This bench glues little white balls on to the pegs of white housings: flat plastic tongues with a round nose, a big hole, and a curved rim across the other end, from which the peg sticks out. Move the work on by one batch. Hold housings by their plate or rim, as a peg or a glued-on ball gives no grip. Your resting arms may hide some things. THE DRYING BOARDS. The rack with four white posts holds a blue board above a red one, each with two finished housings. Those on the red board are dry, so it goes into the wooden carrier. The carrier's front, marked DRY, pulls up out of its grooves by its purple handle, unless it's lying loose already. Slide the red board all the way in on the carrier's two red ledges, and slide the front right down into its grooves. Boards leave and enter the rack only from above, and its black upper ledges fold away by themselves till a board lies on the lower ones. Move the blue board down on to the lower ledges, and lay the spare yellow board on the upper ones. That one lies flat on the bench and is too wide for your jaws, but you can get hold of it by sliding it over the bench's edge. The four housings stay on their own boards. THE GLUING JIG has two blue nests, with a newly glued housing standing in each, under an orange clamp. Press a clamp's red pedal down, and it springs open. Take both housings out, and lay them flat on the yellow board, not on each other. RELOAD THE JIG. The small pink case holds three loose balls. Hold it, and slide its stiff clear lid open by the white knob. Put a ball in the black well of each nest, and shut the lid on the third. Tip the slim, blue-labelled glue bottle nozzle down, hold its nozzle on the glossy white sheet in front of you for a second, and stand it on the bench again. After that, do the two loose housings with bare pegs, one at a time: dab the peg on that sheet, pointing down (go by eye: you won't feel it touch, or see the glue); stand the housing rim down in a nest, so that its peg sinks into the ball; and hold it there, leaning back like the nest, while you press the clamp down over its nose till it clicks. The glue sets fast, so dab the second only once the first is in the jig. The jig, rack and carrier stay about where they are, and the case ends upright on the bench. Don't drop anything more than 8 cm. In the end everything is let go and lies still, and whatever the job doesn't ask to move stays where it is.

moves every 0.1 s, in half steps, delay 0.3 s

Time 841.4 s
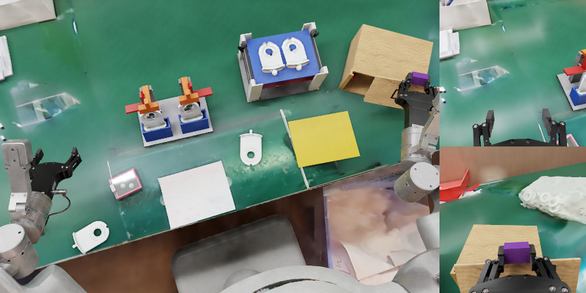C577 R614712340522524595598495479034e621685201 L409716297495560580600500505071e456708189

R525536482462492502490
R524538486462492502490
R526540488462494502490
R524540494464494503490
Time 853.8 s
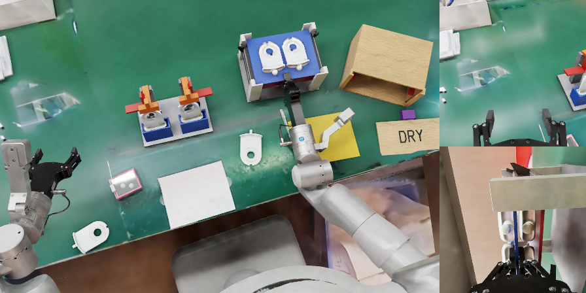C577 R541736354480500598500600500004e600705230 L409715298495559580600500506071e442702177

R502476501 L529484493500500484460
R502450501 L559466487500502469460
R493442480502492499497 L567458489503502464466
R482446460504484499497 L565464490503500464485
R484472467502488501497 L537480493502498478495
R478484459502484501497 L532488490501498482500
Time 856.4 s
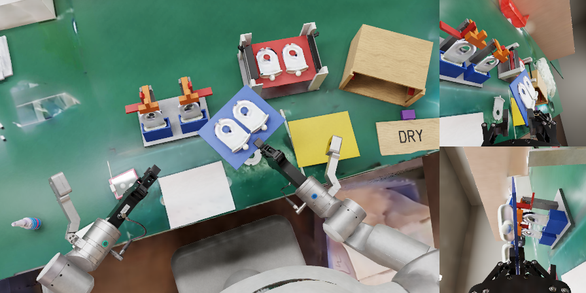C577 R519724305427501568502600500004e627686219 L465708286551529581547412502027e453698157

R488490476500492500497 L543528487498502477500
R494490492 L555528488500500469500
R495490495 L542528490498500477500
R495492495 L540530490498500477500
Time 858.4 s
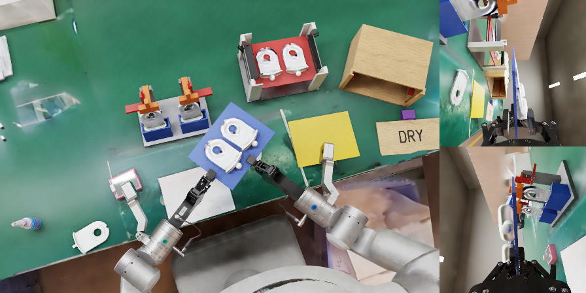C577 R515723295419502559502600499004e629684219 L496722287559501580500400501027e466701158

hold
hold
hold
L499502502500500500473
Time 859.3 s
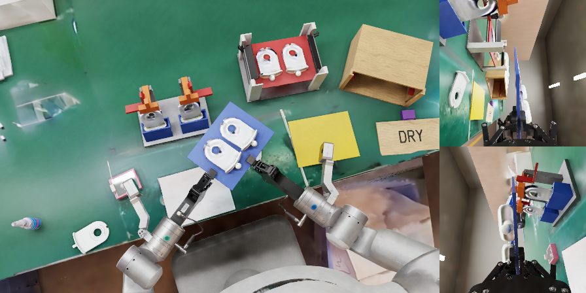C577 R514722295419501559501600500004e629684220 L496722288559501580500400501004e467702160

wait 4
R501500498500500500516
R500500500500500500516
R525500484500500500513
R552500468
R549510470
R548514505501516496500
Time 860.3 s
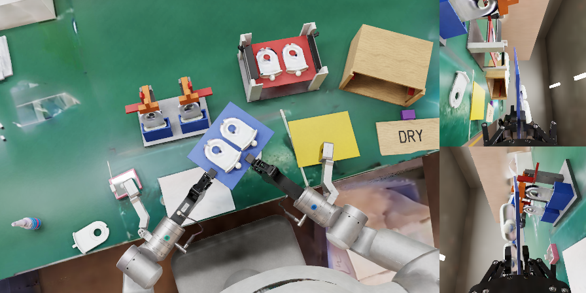C577 R515721295419500559501600501017e630683219 L496723289559501580500400501004e467702160

R556512538503530497500
R538510529501522498500
R533514533501520498500
R540518552502526499500
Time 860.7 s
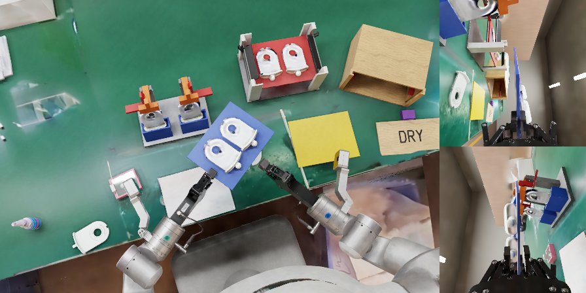C577 R524722293423499564501600502018e633678217 L496723289559501580500400501004e467702160

R536516551502524501500
R533516554502524501500
R537520564502528501500
R534520561502526501500
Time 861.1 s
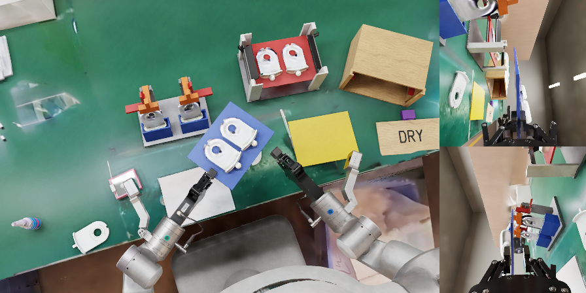C577 R531724301434499575503600503018e630681213 L496723289559501580500400501004e467702160

R530522560500524500500
R529528563499526502500
R528526565499526502500e447544496
R524530566499526502500e442546501
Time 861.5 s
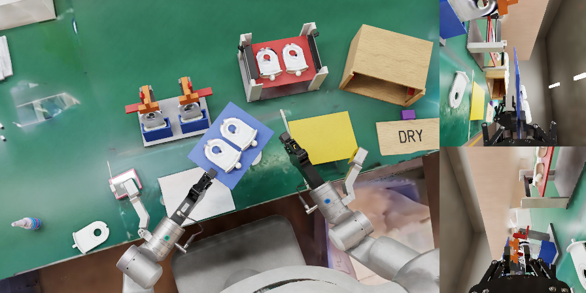C577 R537728312448498585503600504018e624687211 L496723289559501580500400501004e467702160

R519532567499526502500
R516532564498522501500
R511518544499514502500
R507516535499512502500
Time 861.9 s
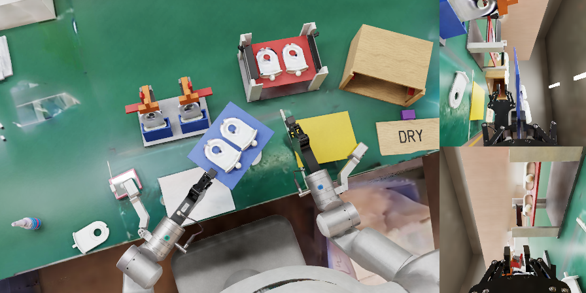C577 R542734324463498593503600503018e615695212 L496722289559501580500400501004e467702160

R506520533498512501500
R504520532498510501500
R505516528498508501500
R505512522498506501500
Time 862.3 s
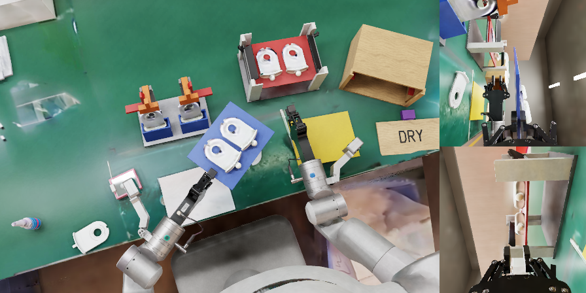C577 R543739332472499596502600502018e607700215 L496722289559501580500400501004e467702160

R506510518499506502500
R506510516500506500500
R507510514
R507508514498504499500
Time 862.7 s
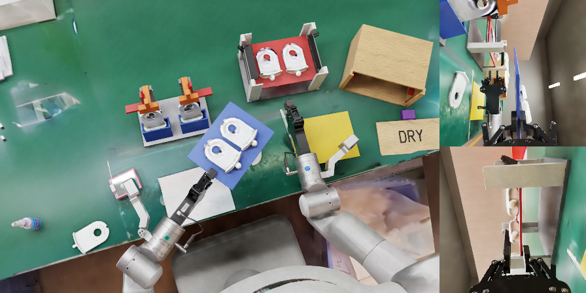C577 R543741336476499597501600501018e603703217 L496722289559501580500400501004e467702160

R505508514498506501500
R505506512
R506506508
R507504504
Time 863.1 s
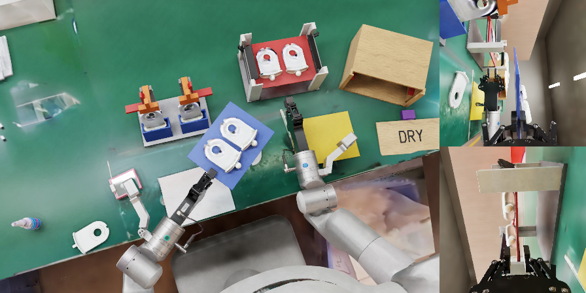C577 R543743339478500598501600501018e601704219 L496722289559501580500400501004e467702160

R506502502
R506502502
R506502502
R506502502
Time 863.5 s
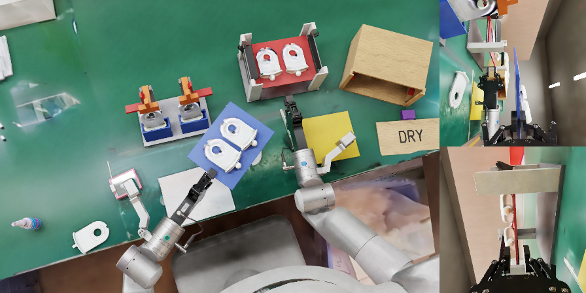C577 R543743340480500598500600500018e600704219 L496722289559501580500400501004e467702160

R506502502
R506502502
R504502501
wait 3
R498500522
R494500540
R490494545
R490494537500500500500
R494496521
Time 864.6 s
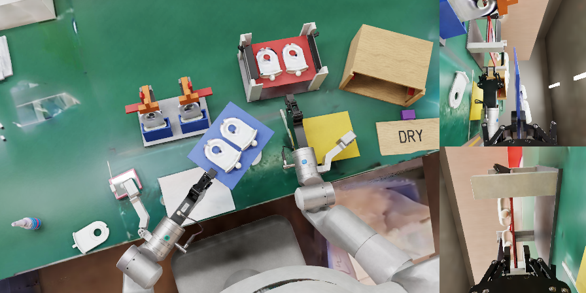C577 R544744342480501598501600499018e599705221 L496722289559501580500400501004e467702160

R495496517
R495500517
R495498519
R496496515
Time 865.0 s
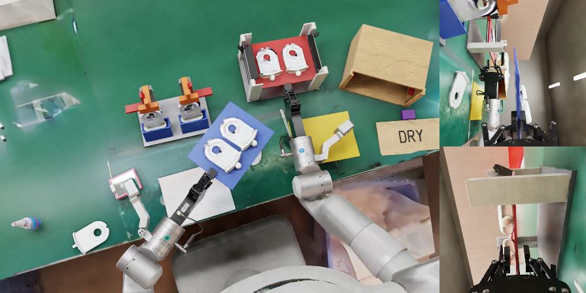C577 R543744348481501598501600499018e597706225 L496722289559501580500400501004e467702160

R496496514
R494498513
R494498515
R494498513
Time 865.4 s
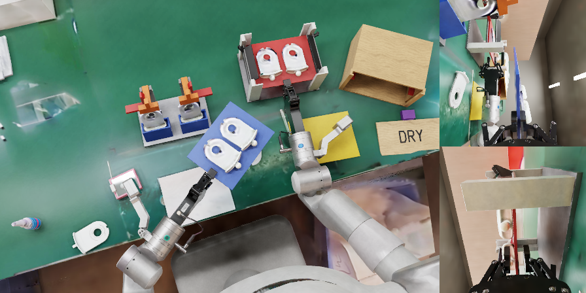C577 R542744351481501598501600499018e596706227 L496722289559501580500400501004e467702160

R496498507
hold
hold
hold
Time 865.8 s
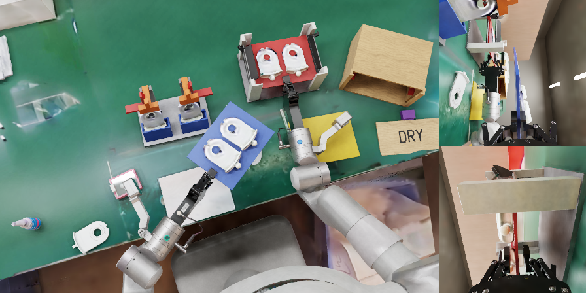C577 R542743354481501598501600499018e595707229 L496722289559501580500400501004e467702160

hold
R500500500500500500481
R500500500500500500481
R500500500500500500490
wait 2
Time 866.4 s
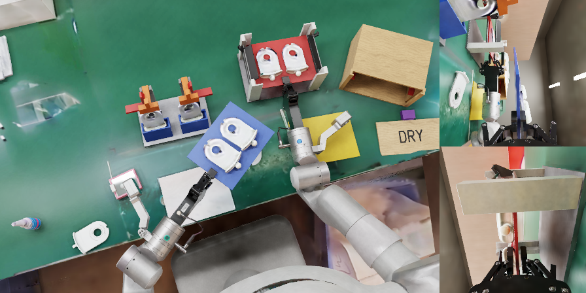C577 R541743354480501598501600500007e595707230 L496722289559501580500400501004e467702160

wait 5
R500476500
R500450500
R501430498
R501426498
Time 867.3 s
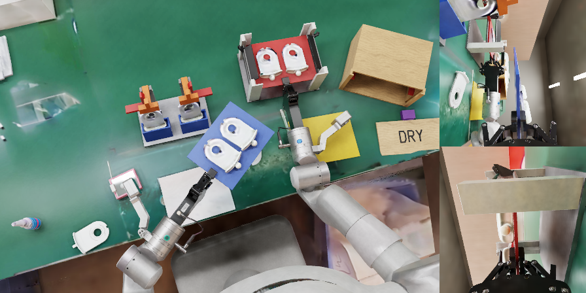C577 R541743354481501598501600499004e596706229 L496722289559501580500400501004e467702160

R518426480504502499497
R533426461505506497497
R545452448503508497497
R548470444502508499497
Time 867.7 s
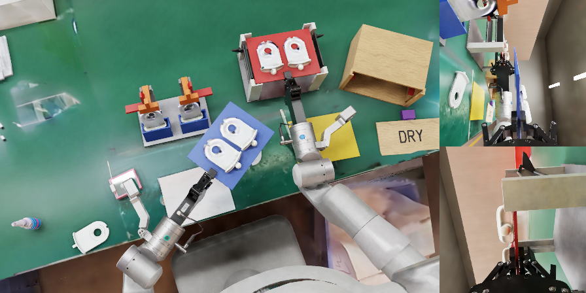C577 R542731353481502598500600498004e600705227 L496722289559501580500400501004e467702160

R550478443501508498497
R535484460
R537488460502506501497e508484453
R549488455502510501497e507480444
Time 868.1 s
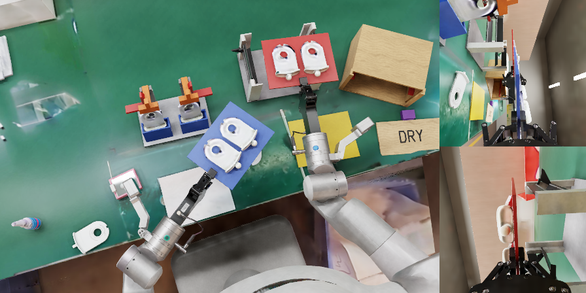C577 R549723345486501599501600499004e607701220 L496722289559501580500400501004e467702160

R556490446500512500497
R539492461501510498497
R541498463502510499497
R551498458502512499497
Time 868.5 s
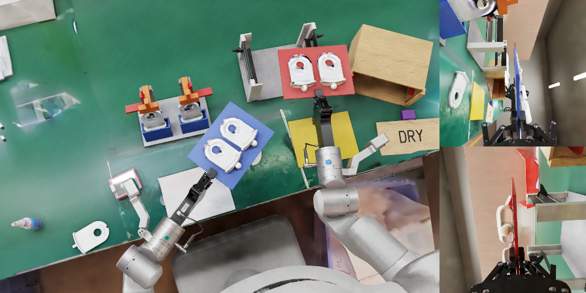C577 R559721335492501600501600499004e610697209 L496722289559501580500400501004e467702160

R560504452500514500497
R540502465500510500497
R541510470500510500497
R552514466502512501497
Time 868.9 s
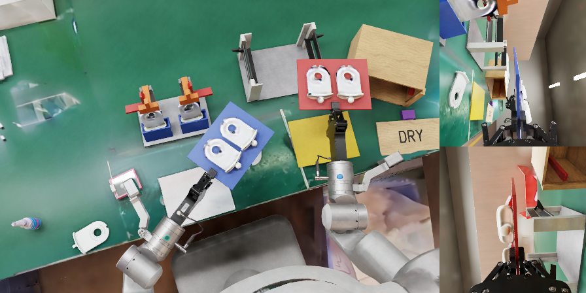C577 R568721327500501600501600499004e612693201 L496722289559501580500400501004e467702160

R562524461501516498497
R545518472501512498497
R542524480501510498497
R548534484502512499497
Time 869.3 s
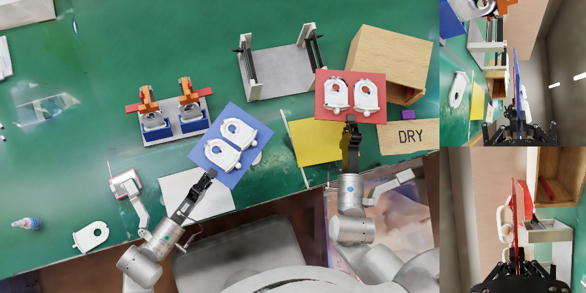C577 R578724321508501600501600499004e611689194 L496722289559501580500400501004e467702160

R553542481500516500497e469508484
R537528487502512501497
R528522497502508501497
R521524506502506499497
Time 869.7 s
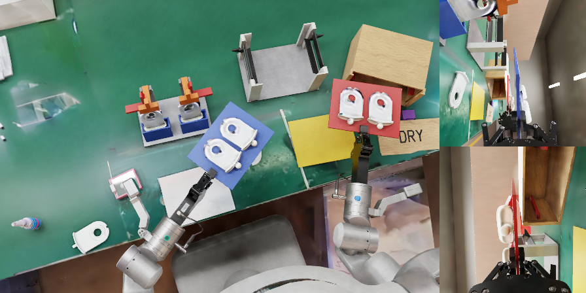C577 R587731316517501599501600499004e608689191 L496722289559501580500400501004e467702160

R519522507504506499497
R514518508504506501497
R511512507
R509506506502504499497
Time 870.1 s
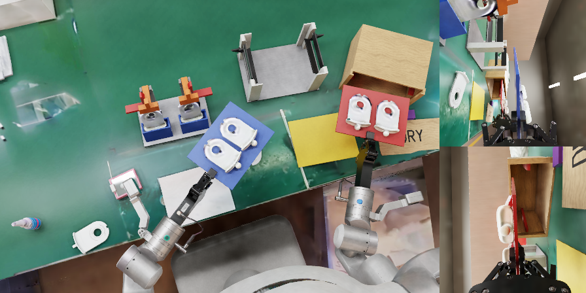C577 R593737315523501597501600498004e604691190 L496722289559501580500400501004e467702160

R507504504
R507504504
R507504506
R507502506502502501497
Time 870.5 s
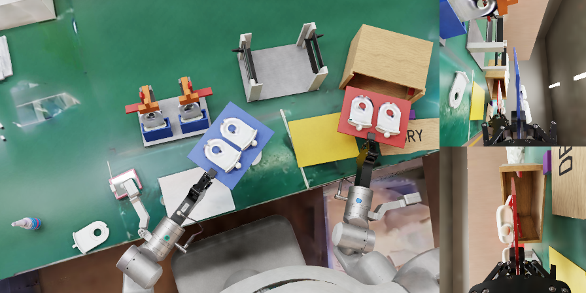C577 R595741315526501597501600498004e602693191 L496722289559501580500400501004e467702160

R505502505
R503498505
R501494504
R501492504
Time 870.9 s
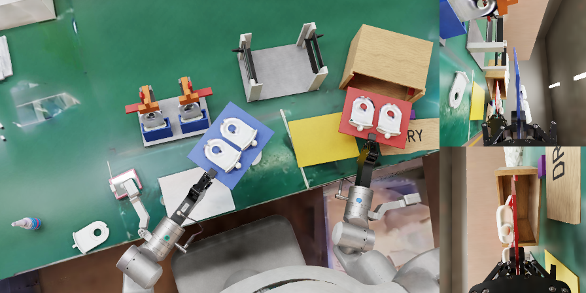C577 R596743316527502596501600498004e602694192 L496722289559501580500400501004e467702160

R501492502
R499492502
R499492502
R499492502
R499492502
R499492502
R499494502
R499496502
hold
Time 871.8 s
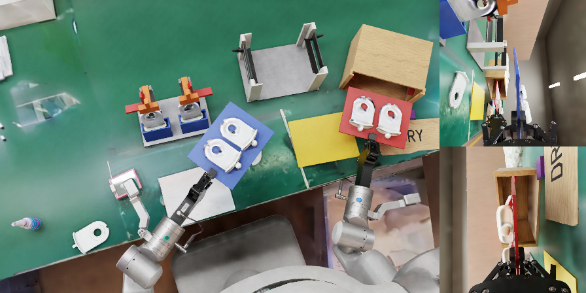C577 R597744316527501596501600498004e601694192 L496722289559501580500400501004e467702160

hold
R503496513
R504496524502502501497
R509496537
R513500545
R517498554
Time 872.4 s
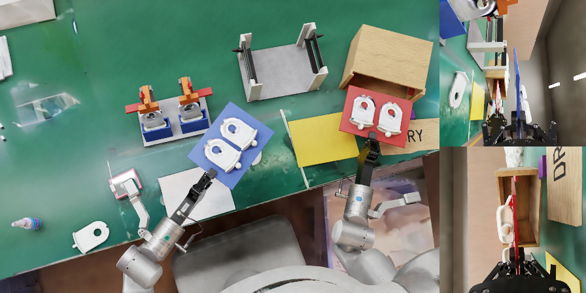C577 R597743316527501596501600499004e601694193 L496722289559501580500400501004e467702160

R516498558
R518498565
R520498572
R515496552
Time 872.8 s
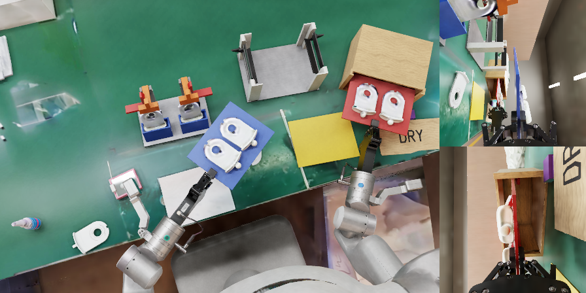C577 R599743326528500596501600499004e602698199 L496722289559501580500400501004e467702160

R515494552
R517502554
R515496552
R512498542
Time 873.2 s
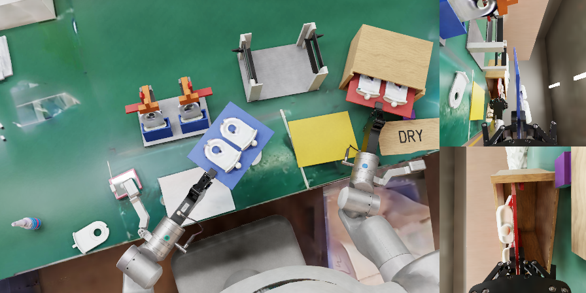C577 R602743337528500596501600500004e602701208 L496722289559501580500400501004e467702160

R511500536
R512500534
R509498527
R506500518
